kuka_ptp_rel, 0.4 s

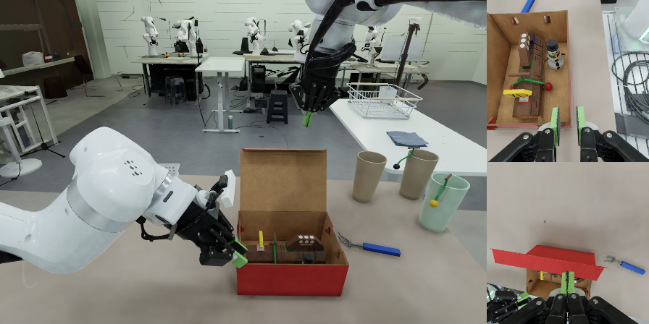R joints 14 9 9 -82 7 93 14, 553 -151 316, 0 15 -99, 15 -98 -15, 0. L joints -41 -20 -9 -153 -75 151 102, 291 0 121, 3 -70 -71, -100 -4 -1, 23. Camera -99 -21 540, 88 4 -47, 5 -100 1

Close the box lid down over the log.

R: PTP_REL {A1 1.30, A2 2.84, A3 0.11, A4 0.40, A5 -0.57, A6 1.97, A7 6.05}
L: GRIP(22.4)
